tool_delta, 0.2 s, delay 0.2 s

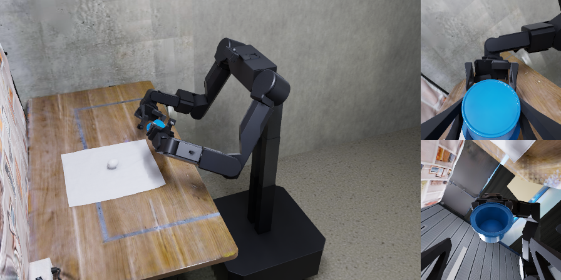R -277 1099 1755, 23 -1 -97, 79 58 18, 98. L -237 1074 1674, -24 0 97, 80 57 20, 63. Base. Camera 1243, 0 56 83, 100 0 0

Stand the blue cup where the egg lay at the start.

R503504534501500501502 L500500500500500500489 B500500500
